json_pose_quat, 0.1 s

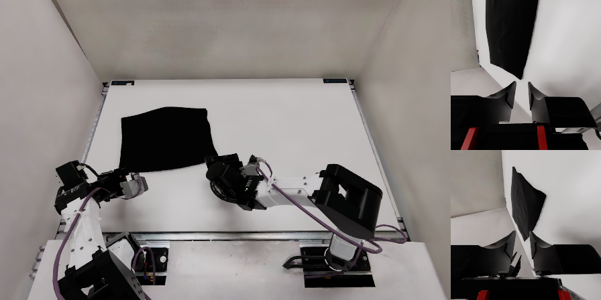R 290 75 100, 85 23 -47, -42 -22 -88, 29. L 239 361 99, 68 -34 -65, -73 -27 -63, 29. Camera -126 22 859, 52 1 -85, 0 -100 -1
{"right": {"position": [0.290, 0.075, 0.100], "rotation": [0.395, -0.705, 0.486, -0.333], "gripper": 0.029}, "left": {"position": [0.239, 0.361, 0.099], "rotation": [0.105, -0.684, 0.596, -0.408], "gripper": 0.029}}

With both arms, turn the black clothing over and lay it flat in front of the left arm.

{"right": {"position": [0.290, 0.076, 0.099], "rotation": [0.395, -0.704, 0.488, -0.332], "gripper": 0.030}, "left": {"position": [0.238, 0.357, 0.097], "rotation": [0.095, -0.682, 0.597, -0.411], "gripper": 0.030}}
